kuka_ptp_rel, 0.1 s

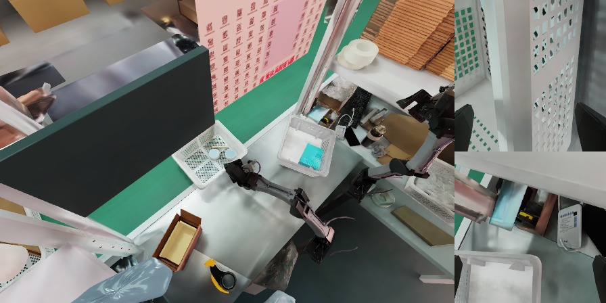R joints -57 74 139 -87 -1 27, 130 -394 498, 52 -77 -38, -83 -35 -43, 87. L joints 15 138 127 -35 34 104, 634 325 145, 70 -40 -59, -63 5 -77, 68. Camera 255 707 1260, 36 -36 -86, -71 -70 -1

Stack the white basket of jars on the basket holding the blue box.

L: PTP_REL {A1 -0.36, A2 1.20, A3 1.42, A4 -0.10, A5 -0.24, A6 -0.22}
L: GRIP(68.9)
